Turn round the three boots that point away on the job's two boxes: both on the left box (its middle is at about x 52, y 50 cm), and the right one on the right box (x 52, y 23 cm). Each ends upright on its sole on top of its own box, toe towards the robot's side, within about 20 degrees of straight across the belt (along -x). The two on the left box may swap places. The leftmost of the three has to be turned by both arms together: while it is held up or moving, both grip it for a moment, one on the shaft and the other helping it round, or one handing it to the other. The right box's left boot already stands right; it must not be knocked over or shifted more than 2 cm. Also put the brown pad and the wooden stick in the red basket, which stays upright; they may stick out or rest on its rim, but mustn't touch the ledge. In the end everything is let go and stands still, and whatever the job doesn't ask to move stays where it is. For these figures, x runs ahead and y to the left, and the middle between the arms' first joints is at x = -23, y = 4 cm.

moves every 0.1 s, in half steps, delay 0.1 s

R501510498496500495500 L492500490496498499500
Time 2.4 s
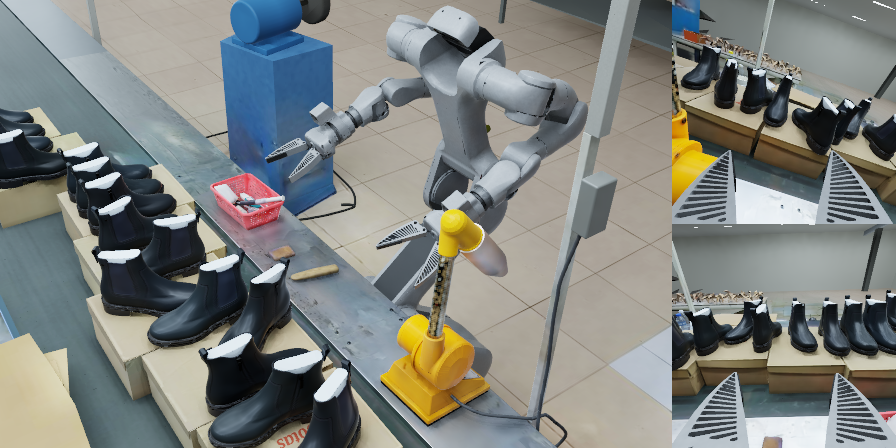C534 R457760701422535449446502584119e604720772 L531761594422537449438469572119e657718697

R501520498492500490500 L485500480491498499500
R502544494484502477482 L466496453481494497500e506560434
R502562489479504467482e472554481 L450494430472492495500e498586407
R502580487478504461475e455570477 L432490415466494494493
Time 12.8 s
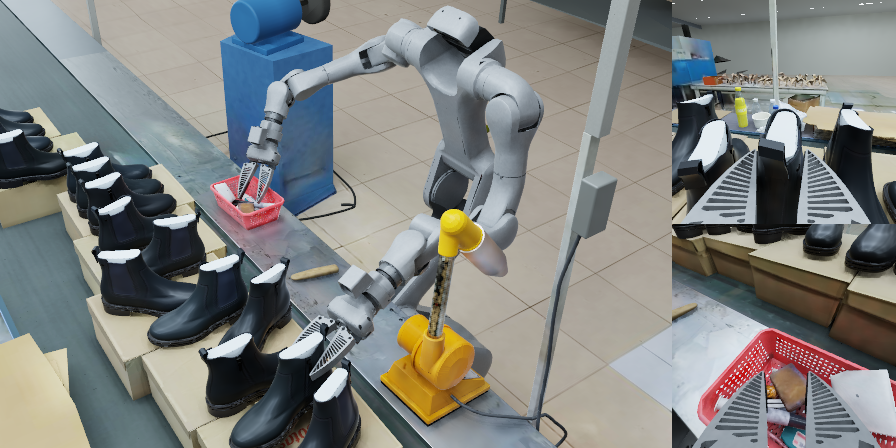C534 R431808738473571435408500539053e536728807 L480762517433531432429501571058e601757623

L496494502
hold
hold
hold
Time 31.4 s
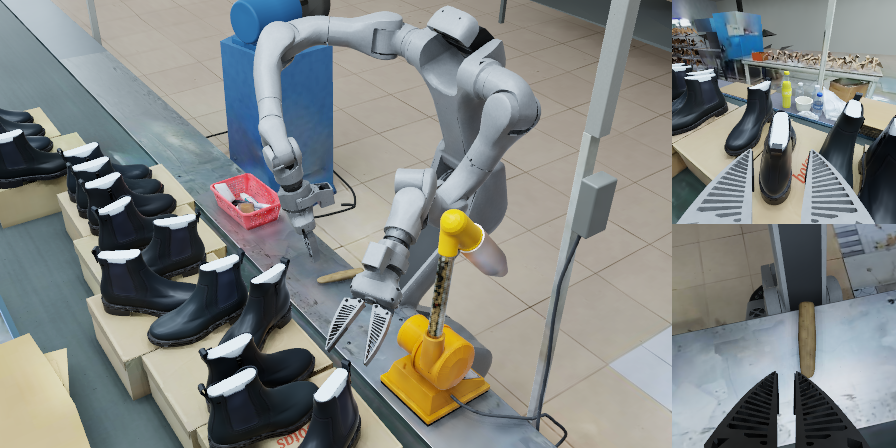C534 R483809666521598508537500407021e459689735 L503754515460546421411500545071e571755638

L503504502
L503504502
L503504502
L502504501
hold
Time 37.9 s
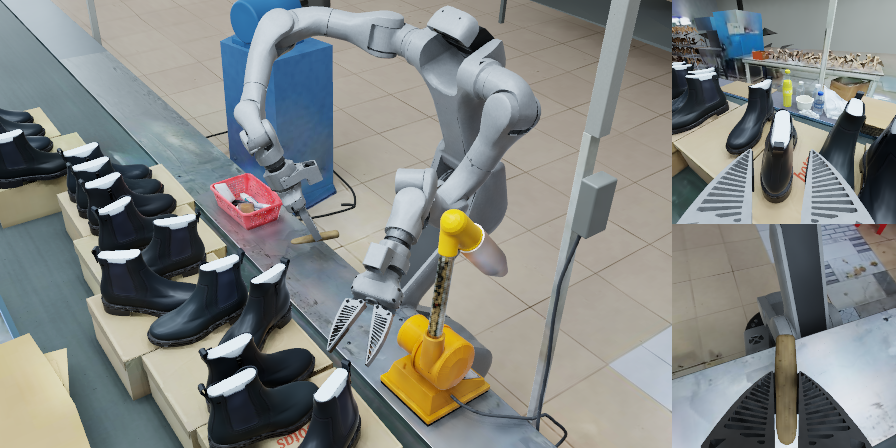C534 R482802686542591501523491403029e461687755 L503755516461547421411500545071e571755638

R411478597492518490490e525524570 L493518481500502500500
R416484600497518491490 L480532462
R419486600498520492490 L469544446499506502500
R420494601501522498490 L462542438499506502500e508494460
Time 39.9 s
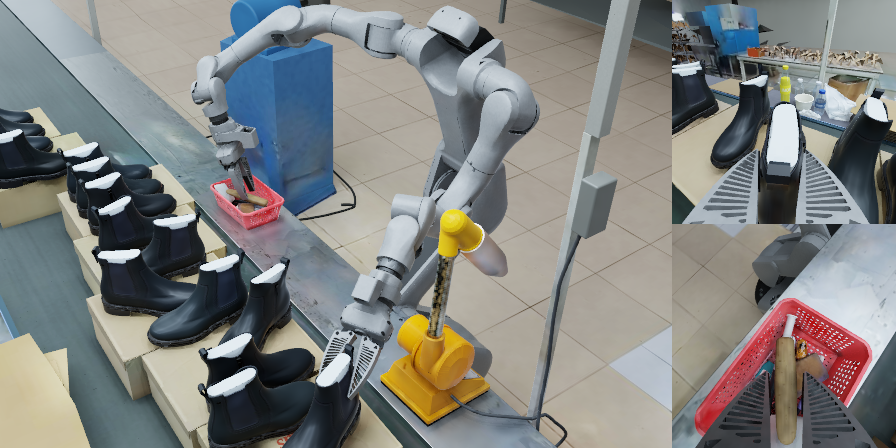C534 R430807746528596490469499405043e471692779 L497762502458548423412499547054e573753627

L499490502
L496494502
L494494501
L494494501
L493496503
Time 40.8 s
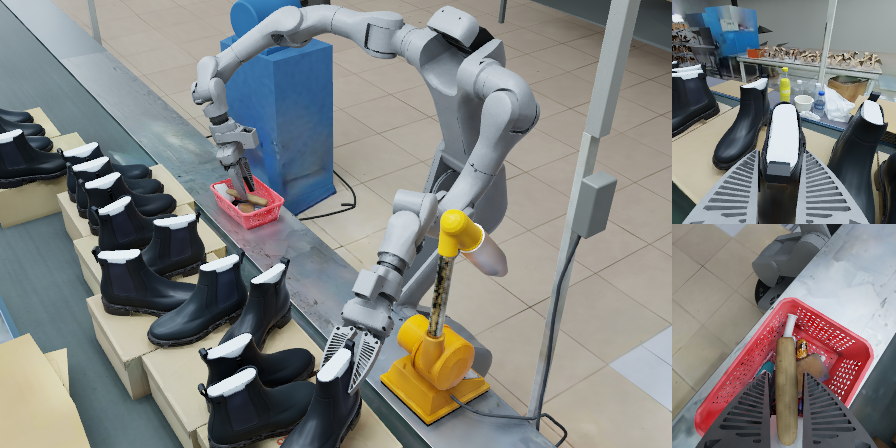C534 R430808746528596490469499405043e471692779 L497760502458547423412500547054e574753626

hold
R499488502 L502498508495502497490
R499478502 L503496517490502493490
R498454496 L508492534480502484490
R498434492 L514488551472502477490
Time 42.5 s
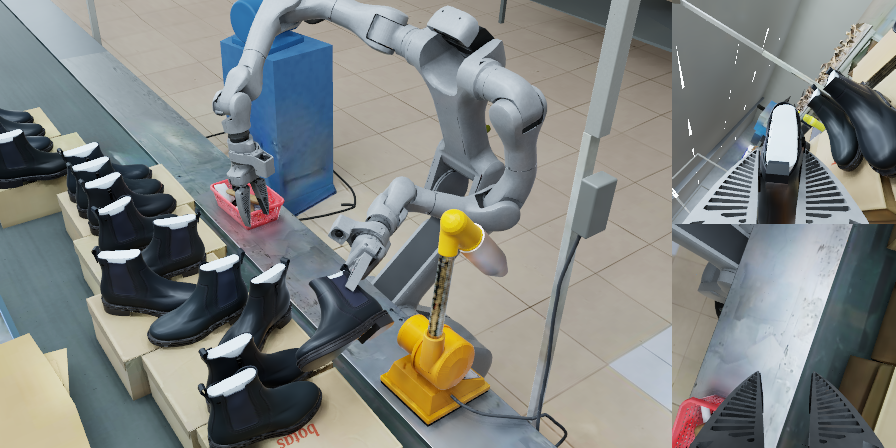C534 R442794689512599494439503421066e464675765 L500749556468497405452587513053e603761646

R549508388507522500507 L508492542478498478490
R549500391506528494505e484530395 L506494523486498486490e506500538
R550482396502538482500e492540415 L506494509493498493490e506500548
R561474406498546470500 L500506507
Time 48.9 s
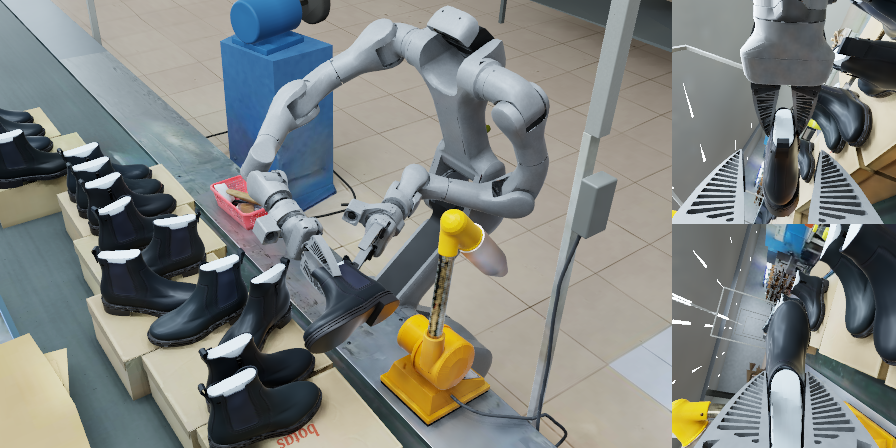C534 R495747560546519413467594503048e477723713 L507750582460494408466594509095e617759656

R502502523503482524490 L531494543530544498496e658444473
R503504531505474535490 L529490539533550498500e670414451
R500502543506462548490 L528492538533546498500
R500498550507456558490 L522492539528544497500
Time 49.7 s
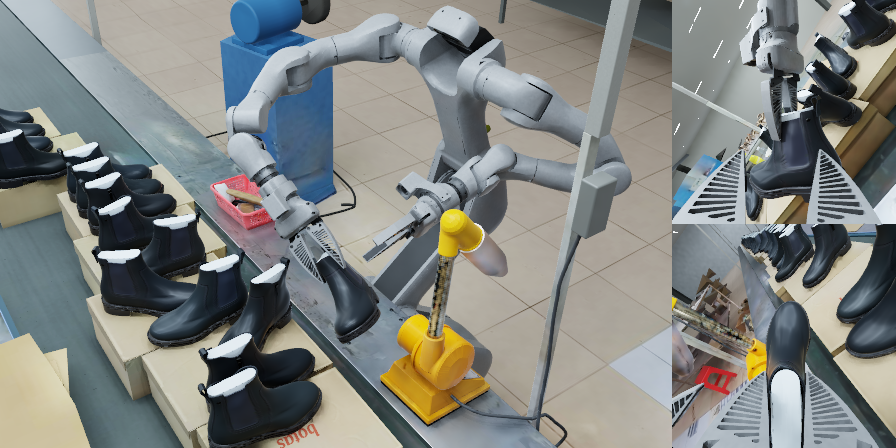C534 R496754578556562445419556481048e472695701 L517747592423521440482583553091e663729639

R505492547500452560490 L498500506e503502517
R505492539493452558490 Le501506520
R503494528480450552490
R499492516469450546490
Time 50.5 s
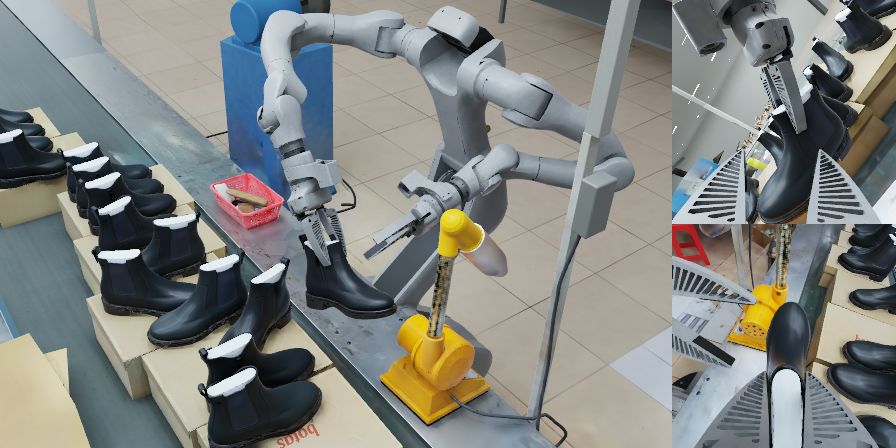C534 R497752588536579450441478422047e463679714 L517747593422521442483583553091e665728641

R506490494447444525490
R506492494447444525490
R504494493448448523490
R503496495449448521490
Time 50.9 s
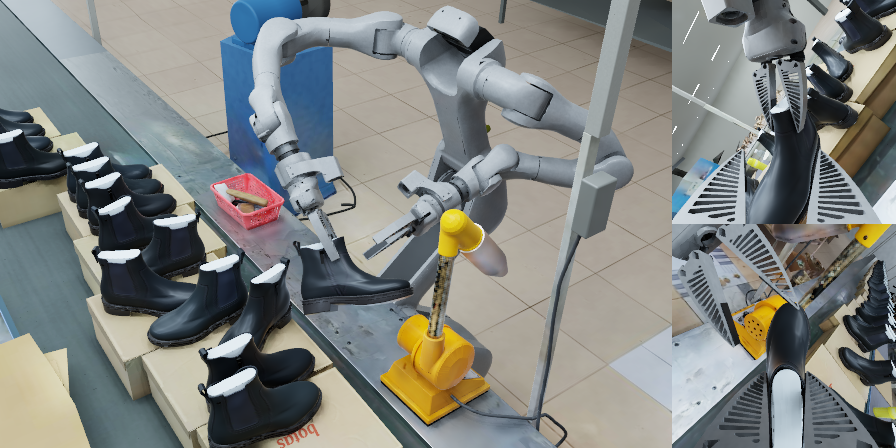C534 R499750587544566439483439422047e461687723 L517747593422521442483583553091e666728643

R505496496459456518490
R506494494466464515490 Le500504522
R504494493476476510490 Le500504522
R503496495485486504490
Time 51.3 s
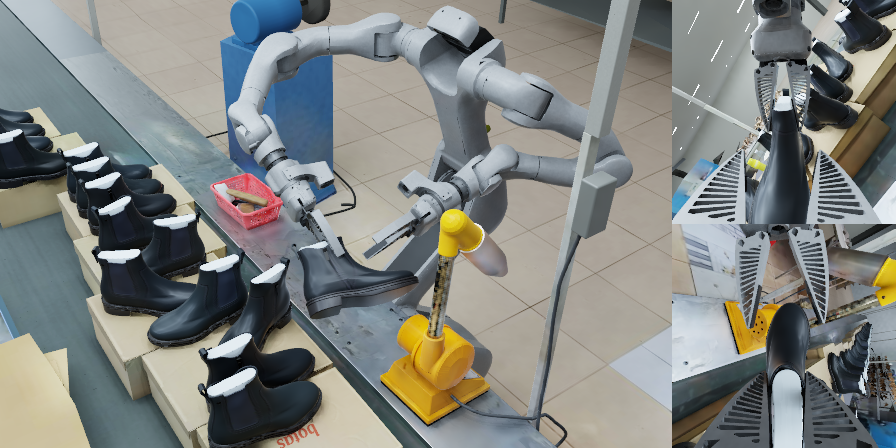C534 R499749586555555437514420442047e462695721 L517747593422521442483583553091e666728644

R501496496493494500490
R499496494
R499496494
R498496496
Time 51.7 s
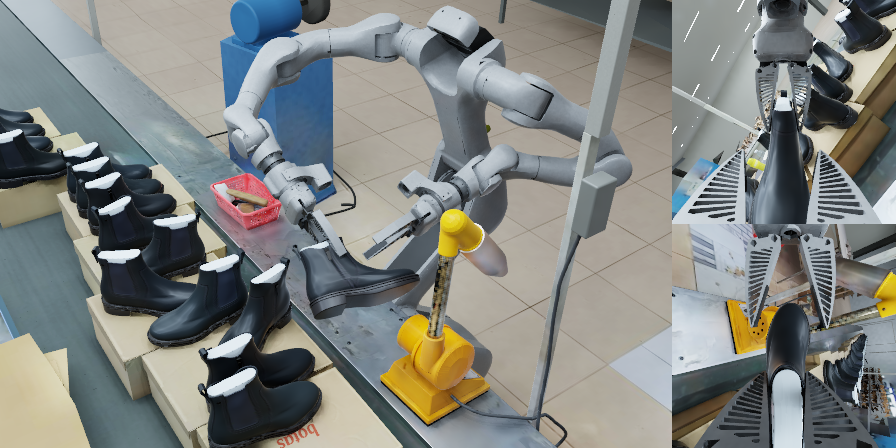C534 R500749586557554438518418446047e463697718 L517747593422521442483583553091e666728645

R498496496
R498494496
R498494496
R499496497
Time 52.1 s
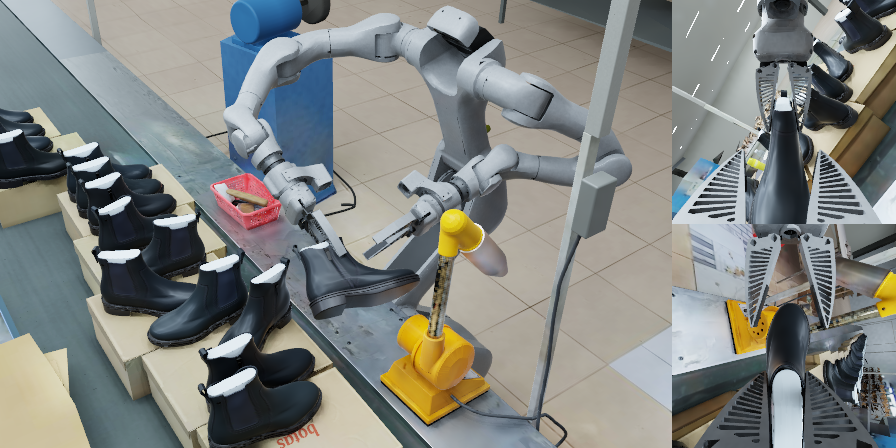C534 R500749586557553438518418446047e463697718 L517747593422521442483583553091e666728646

hold
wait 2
L493502496502494497500
L485502490502490494500
L473498475502482494500
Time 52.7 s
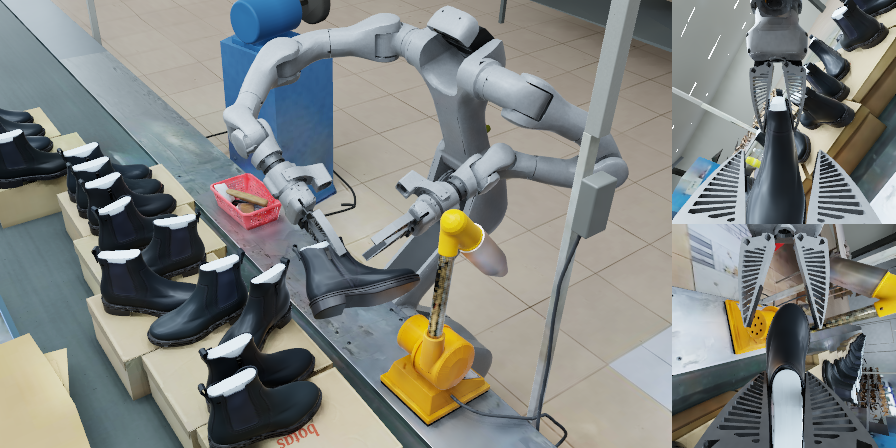C534 R499749586557553437518417447047e463697718 L516748594423524441484583553091e661733646

L463496468501478491500
L455496455501476491500
L447498450503476492500e344584557
L444506450504484498500e381552545
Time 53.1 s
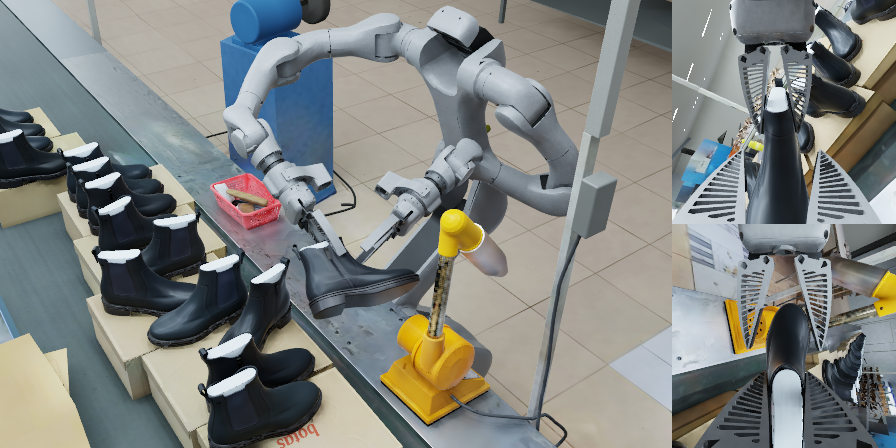C534 R499749586557553437518417447047e463697718 L509750588435530430485585551091e637753648

L443514452504492501500
L458512462
L468506476
L482502491502500501460
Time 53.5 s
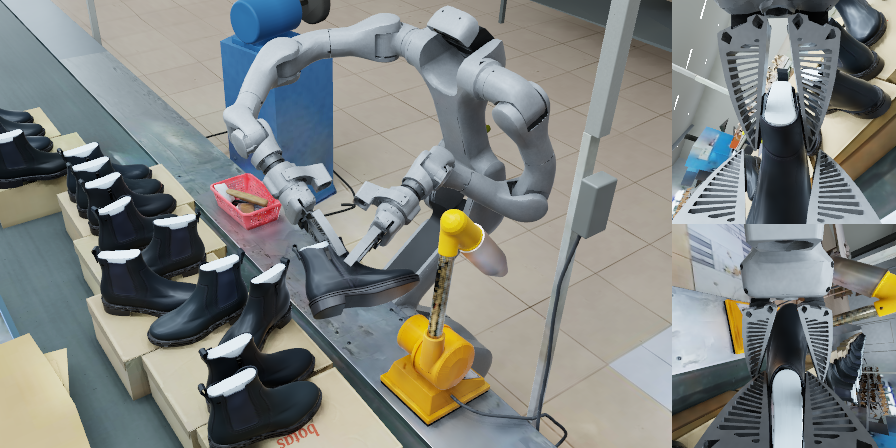C534 R499749586557553437518417447047e463697718 L501753579440532427482584551091e621759651

L491500499502500501460
L496498499499500502460
L497496501499500502460
L497496501499500502460
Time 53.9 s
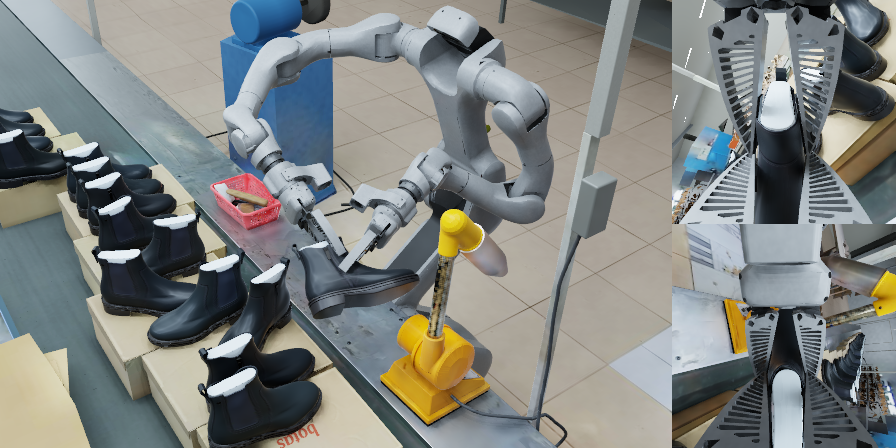C534 R499748586557553437517417447047e463697718 L499753578440533427482584552063e619760650

L499498502500502500460
R502502501500500500534
R500502500500500500534
R493496507500500500530
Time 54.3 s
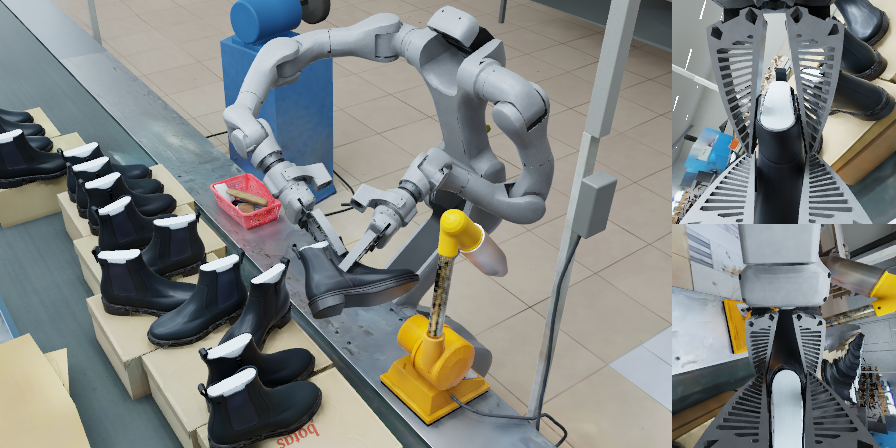C534 R500748586557552437517417447062e463696719 L499753578440532427483584552063e620760650

R484490516500500500507 Le501500510
R469476532 Le501500510
R457464546
R443458556 L497496486497496501490
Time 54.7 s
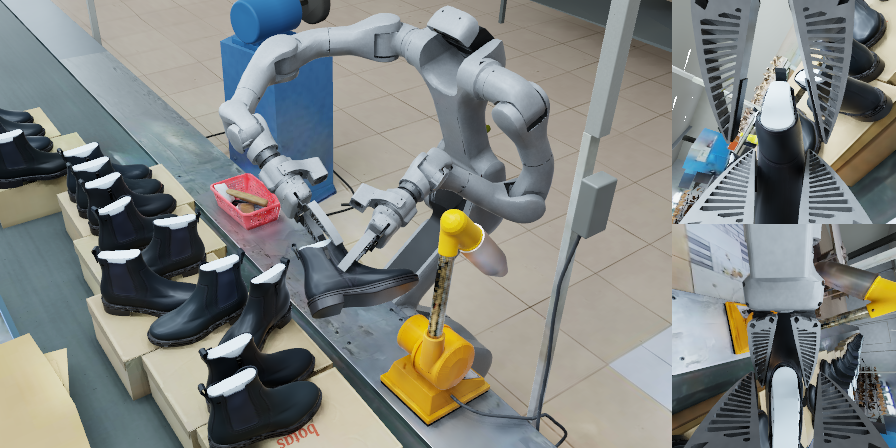C534 R496745590558552437516417447079e462695722 L499753578439533428483584552063e619760651

R438458564501502503500 L493494474496494499490
R445482545492510502500 L486488442491490499490
R456506523484518499500e496532582 L481482417489484498490
R472542488473532494500e510572593 L470478398485482497490
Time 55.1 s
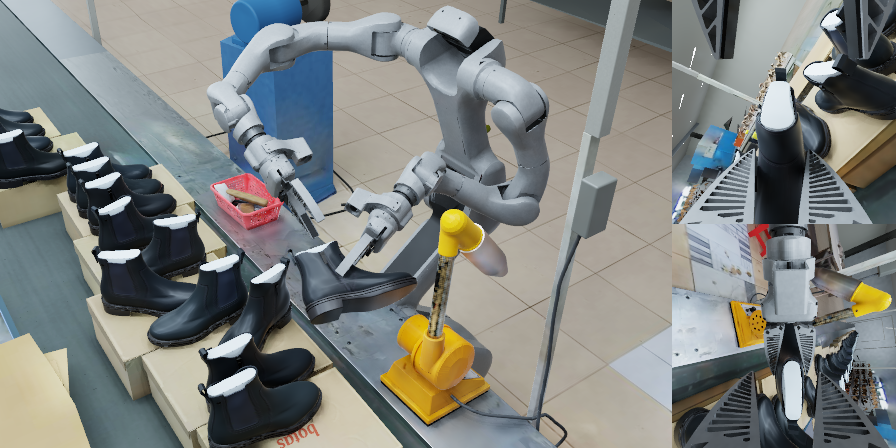C534 R487738599555549432515414451079e460694733 L497752571443530424481586548063e614760648

R483576464466540489500 L467474384482480498490
R494590455464546485500 L466472378487478498490
R499586448462552484500 L462476381491478499490
R502564458471554478500 L462480381505480503490
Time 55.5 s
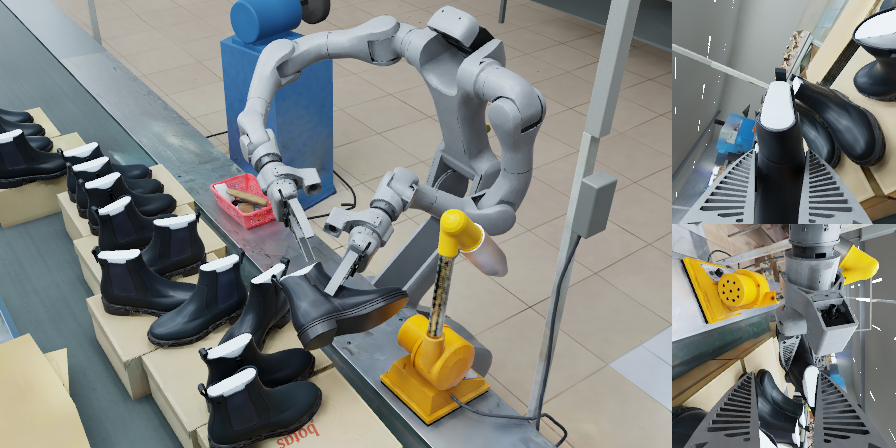C534 R483748590534524409497404473079e465711748 L491749548455524414478590536063e597760639

R503542471478554471500 L465486380519482508490
R501508484485554466500e558588517 L464494382538484516490e378454442
R503492495491554460500e563586504 L462500385552484520490e372434429
R504486501493554457500 L455502391554486527490
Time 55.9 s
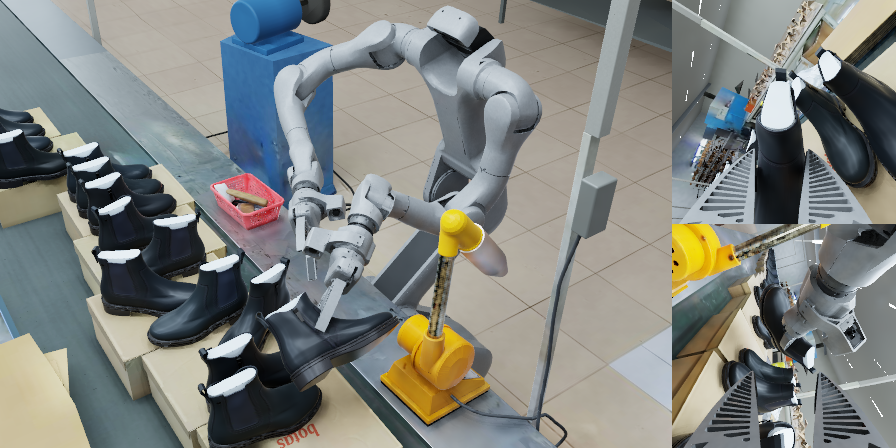C534 R481751583498505400471404495079e476729752 L486750522466538414467581549063e576753628

R507484500494554455500 L454504389552486530490
R506484502494550452500 L457518392546486538490
R508490506494546452500 L457526396541484547490
R502506516495540446500 L462538399531482550490
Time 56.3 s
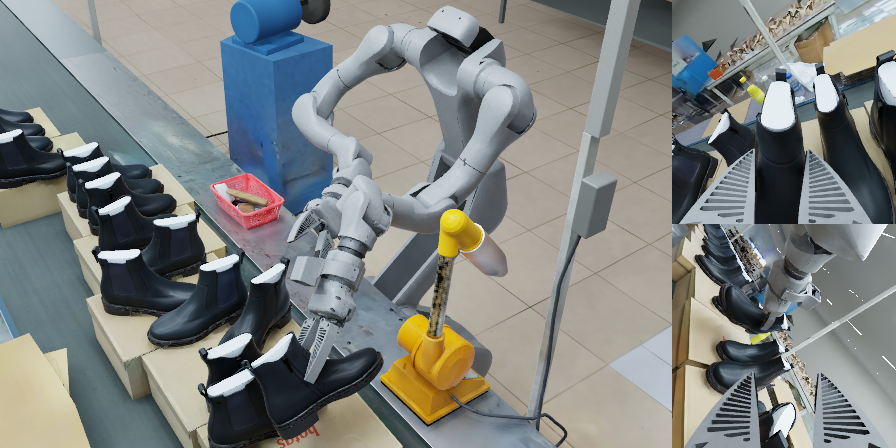C534 R478746584462506408445418517079e491745744 L480756499462559429444547569062e559738613

R499516523494532441500 L455544405526484554490
R493528532495526436500 L459544422521486548490
R492538538494524433500 L463534434517488540490
R490540539494522433500 L470520456511494527490
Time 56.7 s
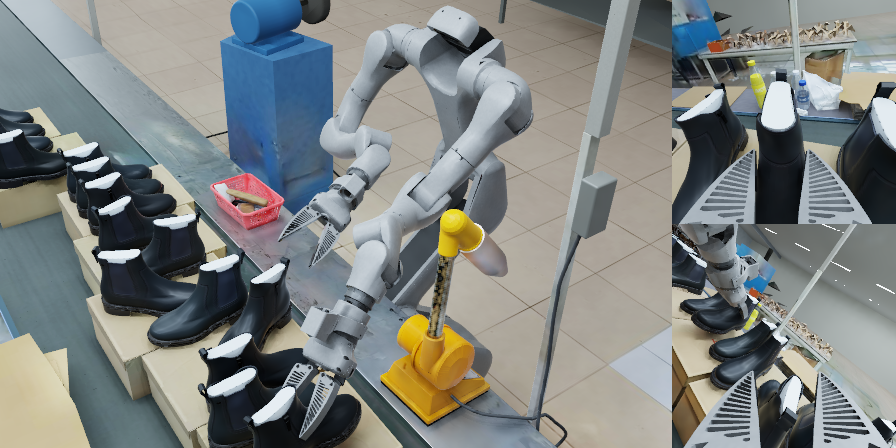C534 R474747589447521418423448537079e513756733 L475767480451557434425510565062e555731607

R492540538494520433500 L480510472504498515490
R492534533494518441500 L486500486502500508490
R497530527494516448500 L492500497
R502520516496512463500 L492496502
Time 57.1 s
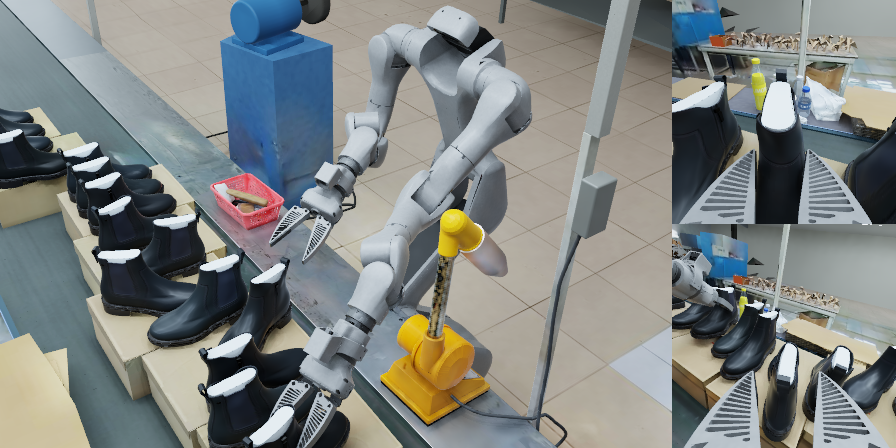C534 R469754597448541425415486551079e532759725 L473769474447555435423500564062e556727602

R506512509497506476500 L492500504
R504506505498502489500 L492500504
R501504503 L492500504
L492500504
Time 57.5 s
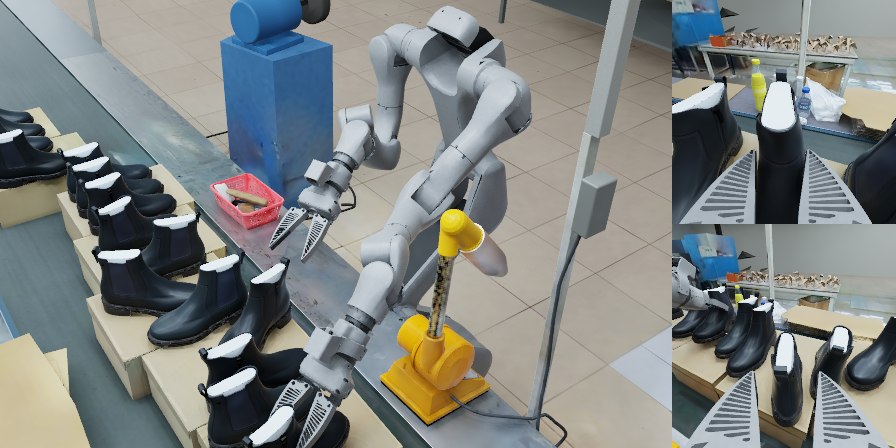C534 R469756599451546426416500555079e539757719 L473769474447555436423500564062e556727602

L495502504
hold
hold
hold
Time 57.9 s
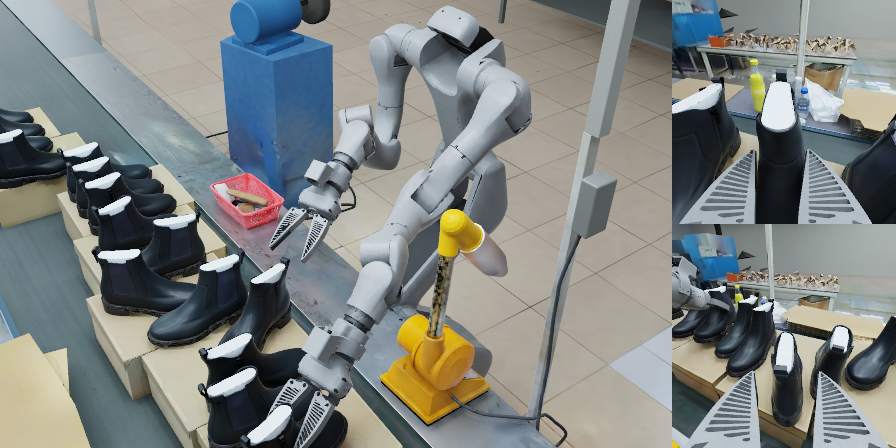C534 R469756599451546426416500555079e539757719 L472769475446554436423499564062e556727603

R494510491 L501508503501500498490
R488518482 L501516506502500497490
R477536463 L502528508503500495490
R466546446 L506536509503498495490
R456548439 L507530504
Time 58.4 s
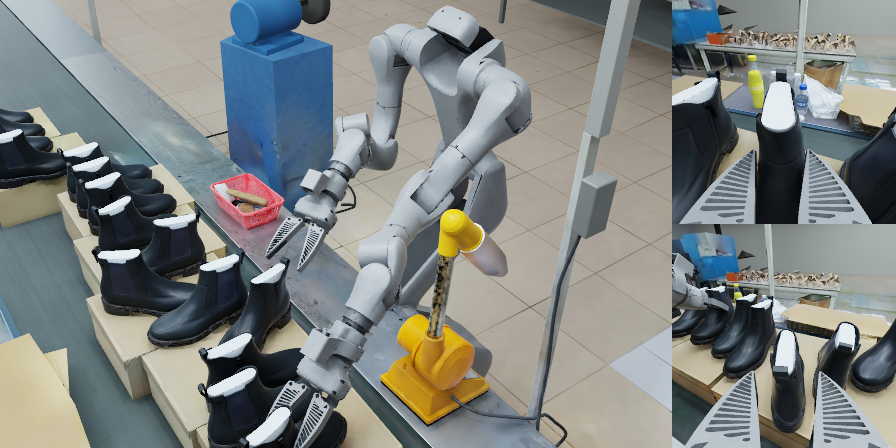C534 R466761594452546426416501555079e536757719 L472772476447556436423500564062e556727603

R455544438e451490479 L503520502
R466530453e459490482 L500508500501500498514
R475518469 L502506501501500498514
R487506484502500501460 L503506502501500498513
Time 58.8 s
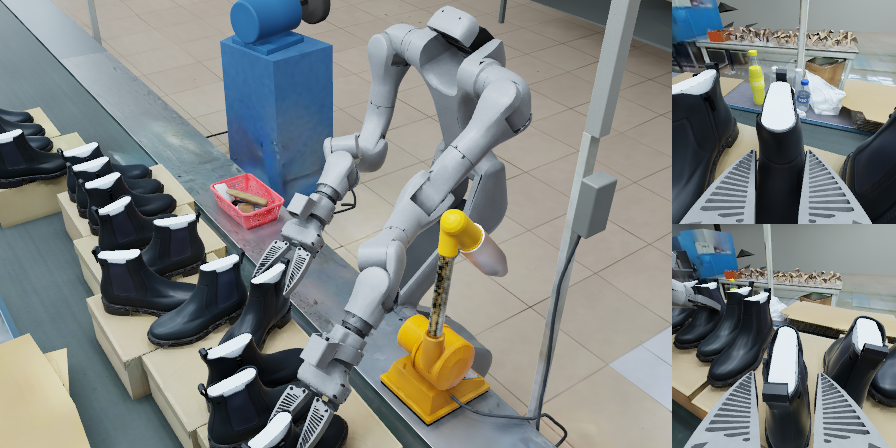C534 R459769584451546426416500555079e529756717 L472774476448557436423500564067e556728603

R497500493500500500460 L503506502
R502498497500500500460 L506502509
R502498497500500500460 L510496517
R501498498500500500460 L518482534
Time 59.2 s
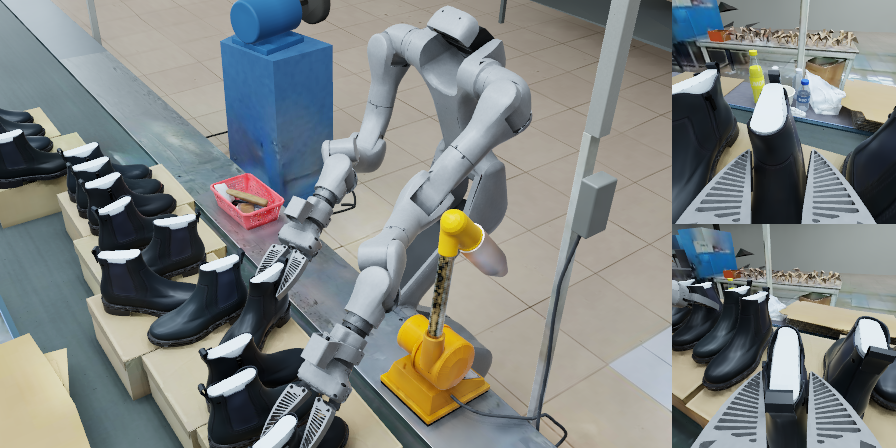C534 R458770582451547426417500555057e528755716 L473774477448557436423500564074e556729604

R501498498500498500460 L525474548
R501490503 L530470566494502494500
R502482508 L534470578488502489500e526562558
R506464516498496506490 L535478596474506478506e549578571
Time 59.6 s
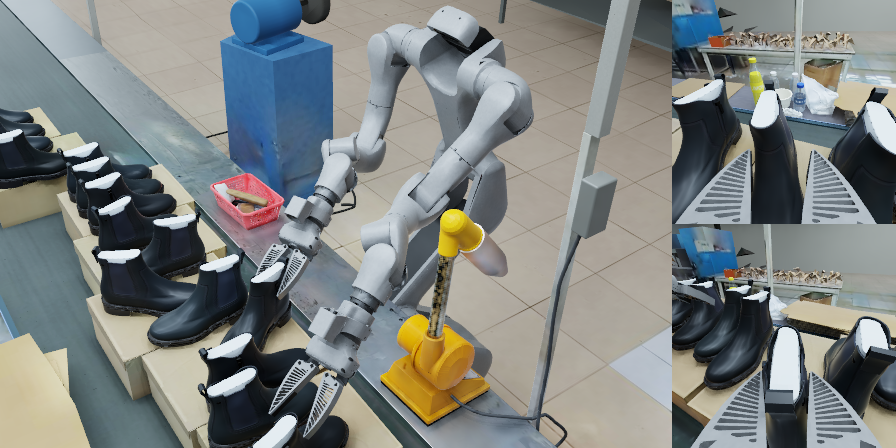C534 R458769583452547426416500554057e528755716 L476765487448555435424505565074e556736613

R510450524496492509490 L543492604465508469506
R524446528495480521490e450516570 L545502612457508464508
R536446529493470532490e427516605 L539500618452510460506
R533448530491462542490 L538502619453514466507e624566566
